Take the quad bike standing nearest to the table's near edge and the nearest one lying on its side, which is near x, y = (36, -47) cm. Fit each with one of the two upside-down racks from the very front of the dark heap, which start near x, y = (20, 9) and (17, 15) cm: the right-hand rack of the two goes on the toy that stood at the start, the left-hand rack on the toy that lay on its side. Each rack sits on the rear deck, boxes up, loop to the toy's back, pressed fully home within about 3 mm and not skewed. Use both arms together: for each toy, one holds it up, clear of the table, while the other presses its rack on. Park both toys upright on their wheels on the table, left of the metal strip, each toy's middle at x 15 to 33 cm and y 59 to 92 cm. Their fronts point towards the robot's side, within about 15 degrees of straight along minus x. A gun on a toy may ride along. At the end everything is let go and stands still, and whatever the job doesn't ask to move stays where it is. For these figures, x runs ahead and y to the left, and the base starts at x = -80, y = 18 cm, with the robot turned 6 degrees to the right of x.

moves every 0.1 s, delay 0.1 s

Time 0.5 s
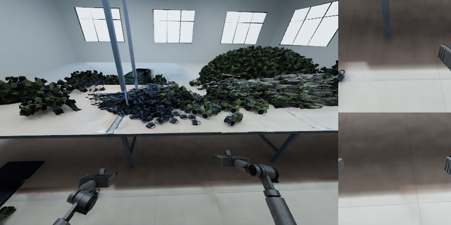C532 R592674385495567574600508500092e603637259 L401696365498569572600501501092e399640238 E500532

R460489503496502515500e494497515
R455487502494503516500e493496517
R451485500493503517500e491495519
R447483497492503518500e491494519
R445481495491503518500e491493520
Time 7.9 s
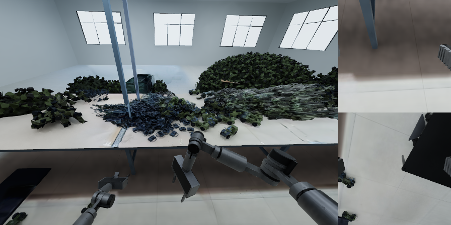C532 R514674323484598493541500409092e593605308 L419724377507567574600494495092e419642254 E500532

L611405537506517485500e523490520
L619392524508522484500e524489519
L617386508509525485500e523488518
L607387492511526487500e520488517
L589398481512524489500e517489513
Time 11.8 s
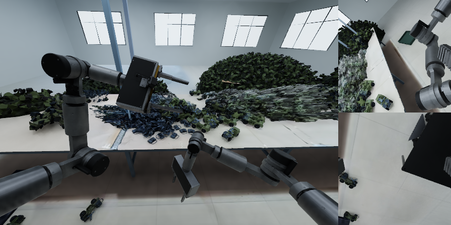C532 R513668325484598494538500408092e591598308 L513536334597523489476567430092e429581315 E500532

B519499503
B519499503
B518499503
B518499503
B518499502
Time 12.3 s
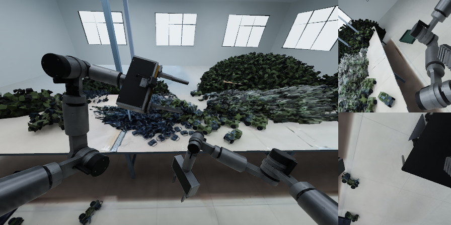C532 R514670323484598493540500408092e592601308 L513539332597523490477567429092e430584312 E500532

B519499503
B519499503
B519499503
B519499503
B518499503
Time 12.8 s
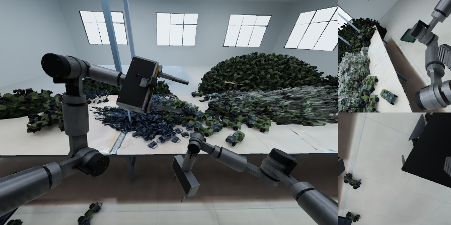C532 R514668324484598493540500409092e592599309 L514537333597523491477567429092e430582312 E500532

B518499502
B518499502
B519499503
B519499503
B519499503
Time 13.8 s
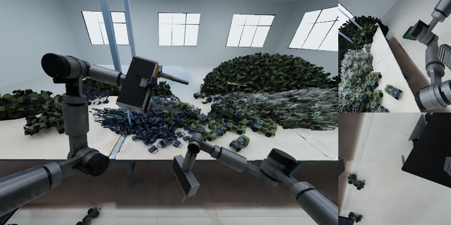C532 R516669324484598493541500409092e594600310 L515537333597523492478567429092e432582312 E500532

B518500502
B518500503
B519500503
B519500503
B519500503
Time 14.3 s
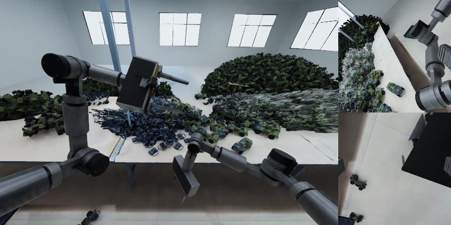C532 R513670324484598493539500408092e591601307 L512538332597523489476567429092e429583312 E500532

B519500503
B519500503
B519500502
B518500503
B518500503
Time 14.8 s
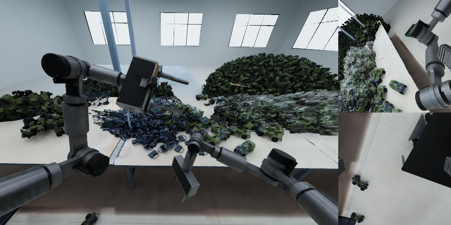C532 R518672324484598493540500408092e596602309 L518540333597523490477567429092e434585313 E500532

B518501503
B519501503
B519501503
B519501502
B519500502
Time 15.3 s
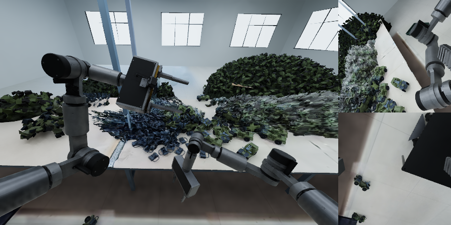C532 R515668323484598493540500409092e593598307 L514536331597523491477567429092e431581311 E500532

B519500503
B519500503
B519500503
B519501503
B518501503
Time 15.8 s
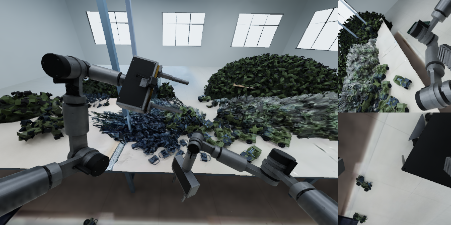C532 R513670320484598493541500409092e591600304 L512538328597523491477567429092e429583308 E500532

B518501503
B518501503
B519500502
B519500502
B519500503
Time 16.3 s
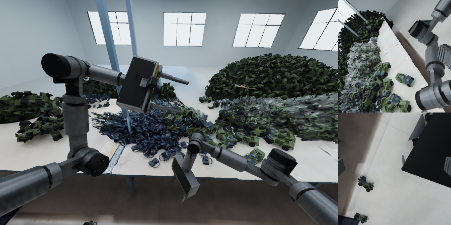C532 R514668320484598493541500409092e593599305 L514536329597523491477567429092e430581308 E500532

B519500503
B519501503
B519501503
B519501503
B519501503
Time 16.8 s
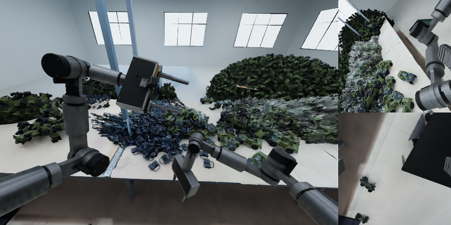C532 R515669327484598493540500408092e593599311 L514537335597523490477567429092e431582315 E500532

B519500503
B518500503
B518500503
B518501503
B519501503
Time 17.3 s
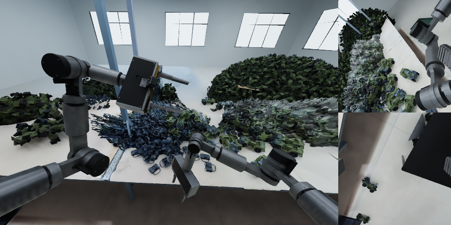C532 R510672325484598493541500409092e588603310 L509540334597523491478567429092e426585312 E500532

B519501503
B519500502
B519500502
B519500503
B519501503
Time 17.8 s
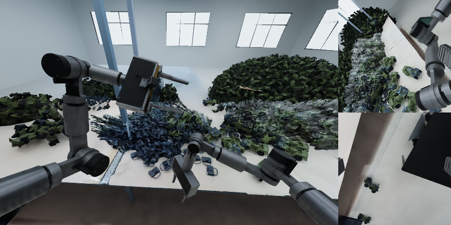C532 R515669324484598493541500409092e593600309 L514537333597523491477567429092e431582312 E500532

B519501503
B519501503
B519500503
B518500503
B518500503
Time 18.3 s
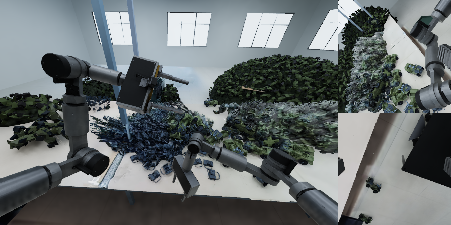C533 R514669324484598493540500408092e593600308 L514537332597523490477567429092e430582312 E500532

B518501502
B519501502
B519501503
B519500503
B519500503
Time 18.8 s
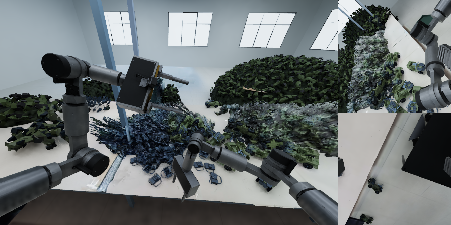C532 R512673329484598493542500409092e591603315 L511541338597523492478567429092e428586316 E500532

B519500503
B519501503
B519501503
B519501503
B518500502
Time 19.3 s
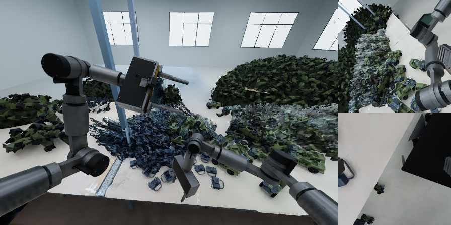C533 R514670326484598493540500408092e593600310 L514538335597523490477567429092e430583314 E500532

B518500502
B518500503
B519501503
B519501503
B519501503
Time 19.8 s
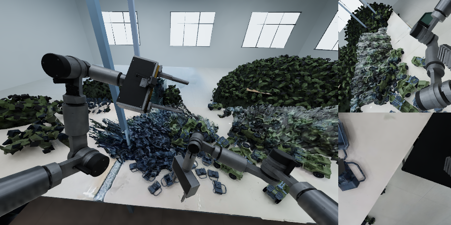C532 R515669325484598493542500409092e594600310 L515537333597523492478567429092e432582311 E500532

B519500503
B519500503
B519500503
B519500502
B519501502
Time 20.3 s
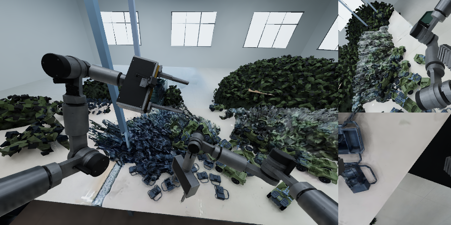C532 R513669324484598493540500408092e591599308 L513537332597523490477567429092e429582312 E500532

B519501503
B519501503
B519500503
B518500503
B518500503
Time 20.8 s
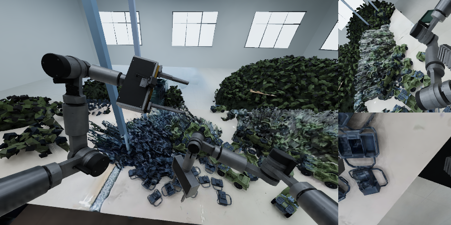C532 R512673325484598493540500408092e590603310 L512541334597523490477567429092e428586314 E500532

B518501503
B519501503
B519501503
B519500503
B519500503
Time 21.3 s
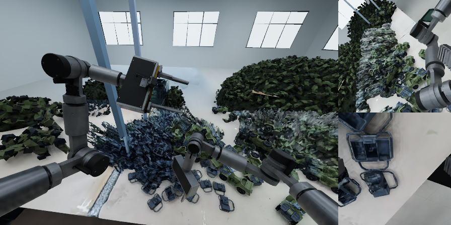C532 R512663324484598493541500409092e591594310 L512531333597523491478567429092e429576312 E500532

B519500503
B519500503
B519501502
B519501502
B519501503
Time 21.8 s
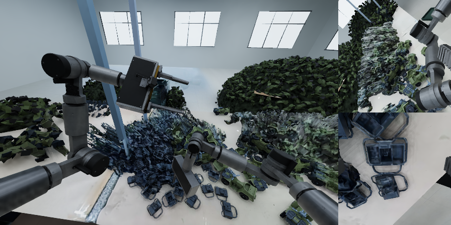C532 R515671326484598493541500409092e593602311 L514539335597523491477567429092e431584314 E500532

B519500503
B519500503
B519500503
B519500503
B513501502
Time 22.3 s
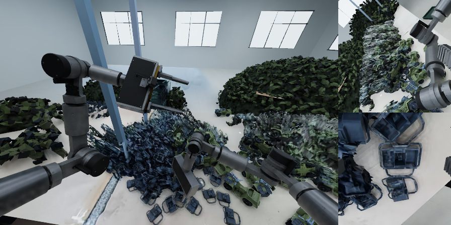C532 R512669324484598493540500408092e590600308 L511537333597523490477567429092e428582312 E500532

B508501501
hold
hold
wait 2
R497505498e495505497
R490518492501500498500e485519488
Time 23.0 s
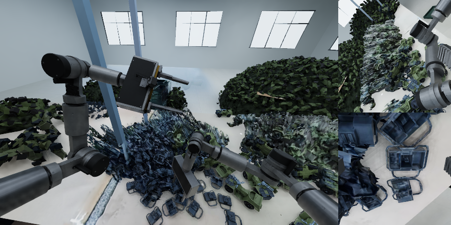C532 R513670324484598493541500409092e591602308 L513538332597523491478567429092e429583311 E500532

R483531484501500497500e474532476
R479537476500499497500e469538468
R482534473500499497500e472533467
R488522479e481521476
R495508491e492508490
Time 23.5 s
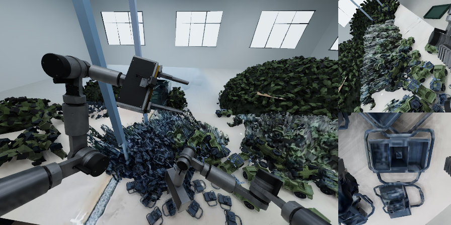C532 R505685314488599494541500409092e580615296 L513538332597523491478567429092e429583311 E500532

R499501498
hold
hold
hold
R500502501500501500489
R500503501500501500489
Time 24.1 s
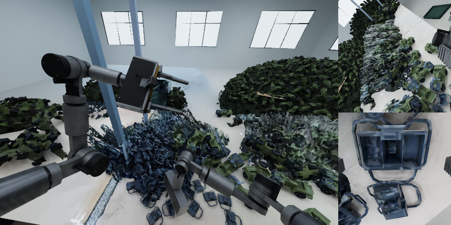C532 R504687313489599494541499409090e578618294 L513538332597523491478567429092e429583311 E500532

R500504500500500500494
R501504500e493511486
R501504500e492513483
R500503498
R500502500
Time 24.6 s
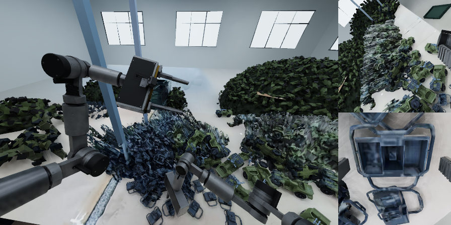C532 R505689313489599494541500409082e577621289 L513538332597523491478567429092e429583311 E500532

R500504501
R500504500e496505492
R500504500e496506490
R500505499
R500502500
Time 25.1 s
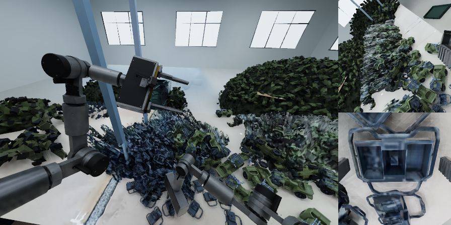C532 R505691314489599494541499409082e575623287 L513538332597523491478567429092e429583311 E500532

hold
hold
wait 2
R500500500500500501460
R500500500500500501460
R500500500500500500460
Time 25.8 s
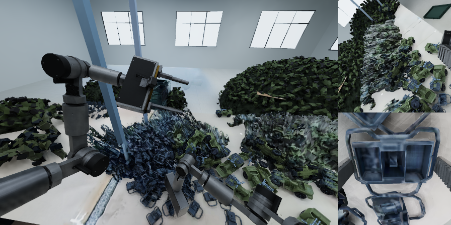C532 R505692313489599494541499409068e575623287 L513538332597523491478567429092e429583311 E500532

R500499500500500500460
R500499500500500500460
R500500500500500500460
R499483500e498496503
R499451500e495489510
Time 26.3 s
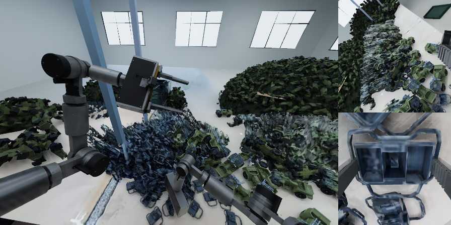C532 R505691313489599494541499409065e575623287 L513538332597523491478567429092e429583311 E500532

R501445500e494487512
R501471500e497493506
R501494499
hold
hold
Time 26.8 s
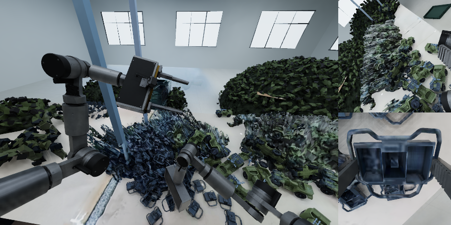C532 R505675313488599494541500409065e574620290 L513538332597523491478567429092e429583311 E500532

hold
R497498500499500501490e500499500
R491492499498499506490e503500501
R483483498496498513490e508501501
R476472499495497519490e511502500
R472460501494497524490e513502500
R471446505495497529490e516502501
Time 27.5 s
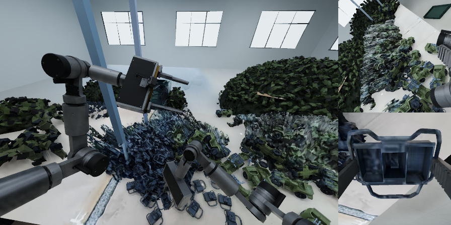C532 R497666313467594487544503410065e577620290 L513538332597523491478567429092e429583311 E500532

R474431511497498533490e518502500
R481417518500499535490e520502500
R491406523502500537490e522502500
R505397527505501539490e523502499
R520391529508503538490e524502498
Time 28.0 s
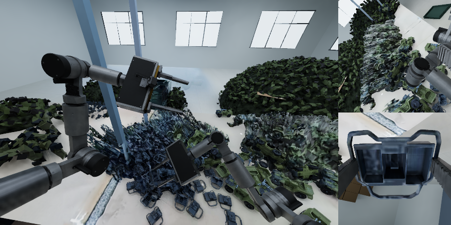C532 R487624321418555484537529412065e587621290 L513538332597523491478567429092e429583311 E500532

R534390528510505536490e523500498
R546393525511506534490e522500498
R554401519512506532490e521500497
R557412513512506528490e520499497
R556425508511506523490e517499497
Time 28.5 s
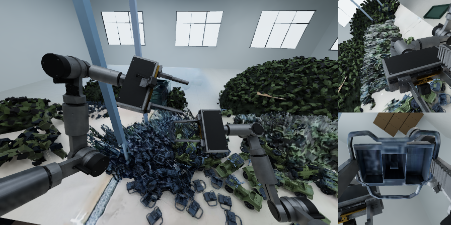C532 R508569334400497498500559419065e598622289 L513538332597523491478567429092e429583311 E500532

R550440503510506518490e514499498
R538457500507504513490e511499497
R523476499504502508490e506500498
R509491500502501503490e502500499
R501498500
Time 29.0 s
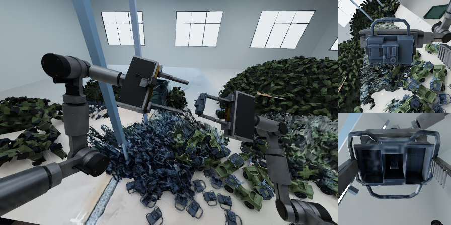C532 R528546335404471503478566428065e604621289 L513538332597523491478567429092e430583311 E500532

hold
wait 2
L515506503499501500500e505502498
L542520508498501500500e515506493
L547524507e517508492
L525513503e509503496
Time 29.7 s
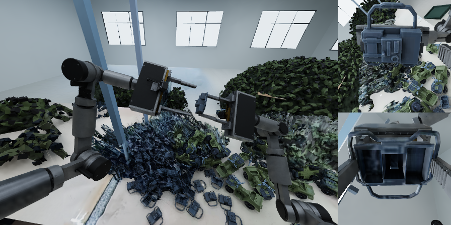C532 R528545335404471503478566429065e604622288 L522543335597523491477565428092e432584310 E500532

L506502500
hold
hold
hold
L500499501499500500460
L500499500499500500460
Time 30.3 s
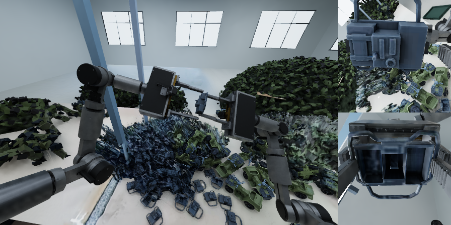C532 R528545335404471503478566429065e604622288 L527546335597523490477565428087e434586309 E500532

L500499500500500500460
L500500500500500500460
L500500500500500500460
L500499500500500500460
L500499500500500500460
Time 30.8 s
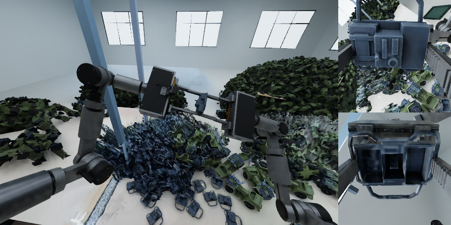C532 R528545335404471503478567429065e604622288 L527545335597523490477565427064e434586309 E500532

hold
R501500500499500500528
R501500500500500500528
R500499500500500500523
R500500500500500500510
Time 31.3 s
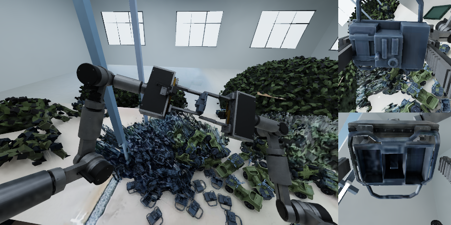C532 R528545335404471503478567429086e605622288 L527545335597523490477565427064e434586309 E500532

hold
hold
R505505503501503499500e504502496
R520522512503510496500e515508485
R541544522506518491500e530514470
R560564526509525484500e544515455
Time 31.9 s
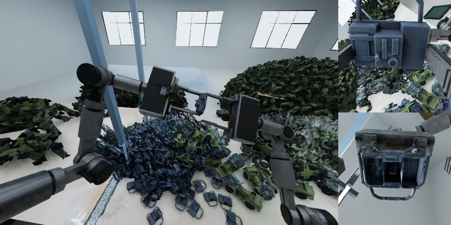C532 R534552339404475512473570434091e610624282 L526545335597523491477565427064e434586309 E500532

R576579522511528475500e554512441
R587586512512528467500e558503432
R593586500513525460500e559492427
R593580488511519455500e558479427
R589567479509512453500e553468435
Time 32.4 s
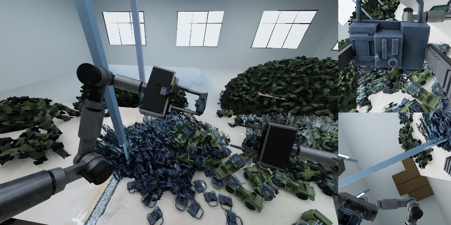C532 R577593345418518555497593464091e636625252 L527545335597523490477565428064e434586309 E500532

R579551475507506454500e545462445
R564535476505501460500e536461458
R547522480502499469500e526467471
R527511488501499482500e515478484
R510504495500499493500e505491494
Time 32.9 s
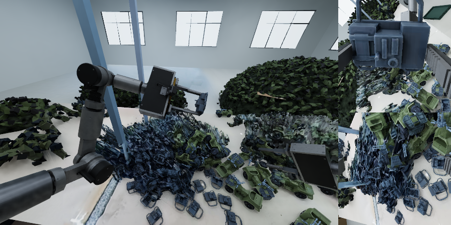C532 R610613334450558564556578473091e656609229 L527545335597523490477565428064e434586309 E500532

R502501499
hold
hold
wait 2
R503502502e499501501
R511507509501501497500e498504505
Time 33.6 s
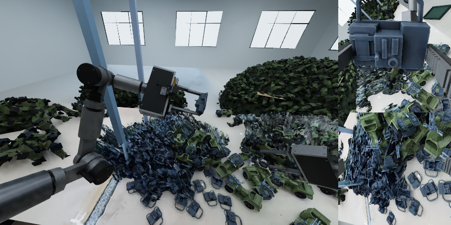C532 R612614334452560564560576474091e657608229 L527545335597523490477565428064e434586309 E500532

R522515518501501493500e496506513
R531523526500501491500e495509521
R538530531499500489500e494510527
R541536532497499486500e493509533
R542541532495498484500e492507538
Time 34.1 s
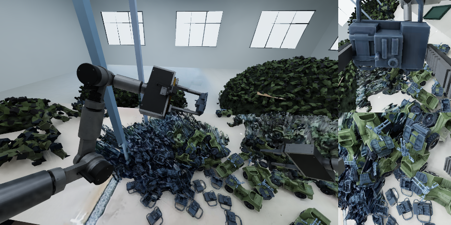C532 R627626345463568563571565473091e655611238 L527545335597523490477565427064e434586309 E500532

R540544531493495483500e491505542
R538545528491493483500e490501546
R535543523489491483500e490496547
R532538517487490483500e490491547
R530531511485489484500e491487546
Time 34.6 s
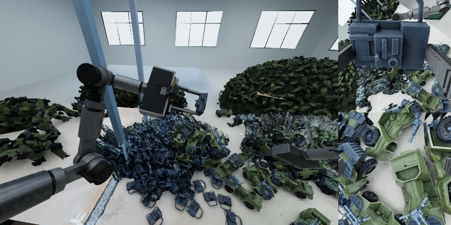C532 R647650359480586547591534475091e650612260 L527545335597523490477565427064e434586309 E500532

R527523506485488485500e491484543
R525514503486488487500e492482538
R522507499487490489500e493482532
R519502497489492491500e495484525
R514500497492494493500e496487518
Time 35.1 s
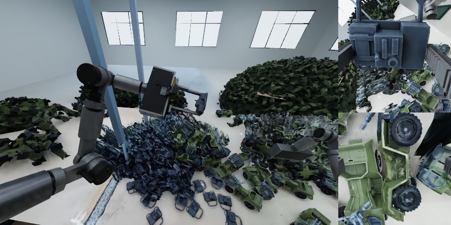C532 R661660360497598520599505490091e646605280 L527545335597523490477565427064e434586309 E500532

R508498498495497496500e498492510
R502499499e499496504
hold
hold
hold
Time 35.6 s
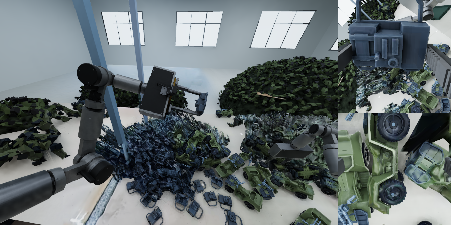C532 R663660359501599514600500494091e645602283 L527545335597523490477565427064e434586309 E500532

hold
R496514496e500505495
R489541487497502501500e499516486
R487548483496502501500e498517485
R492525490e499509491
R498505497
hold
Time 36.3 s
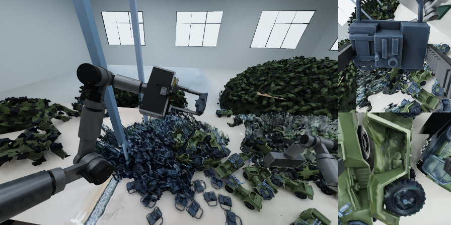C532 R659675354500600510600500493091e644607279 L527545335597523490477565427064e434586309 E500532

hold
hold
R500502501500500500461
R499505502500500500461
R500506501500501501471
R499507501500500501484
